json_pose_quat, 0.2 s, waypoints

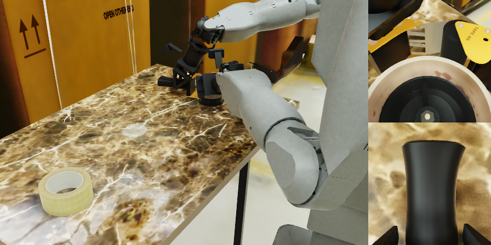R 585 -191 37, 45 6 -89, 8 -100 -3, 53. L 451 -156 61, 54 -66 -52, -77 -63 0, 83. Camera 53 883 569, 37 -78 -50, -90 -43 -1
{"right": {"position": [0.585, -0.191, 0.037], "rotation": [0.021, -0.972, -0.036, -0.231], "gripper": 0.053}, "left": {"position": [0.451, -0.156, 0.061], "rotation": [0.208, 0.789, -0.374, 0.441], "gripper": 0.083}}

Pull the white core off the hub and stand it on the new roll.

{"right": {"position": [0.586, -0.195, 0.035], "rotation": [0.016, -0.973, -0.035, -0.229], "gripper": 0.012}, "left": {"position": [0.453, -0.158, 0.096], "rotation": [0.216, 0.782, -0.370, 0.453], "gripper": 0.042}}
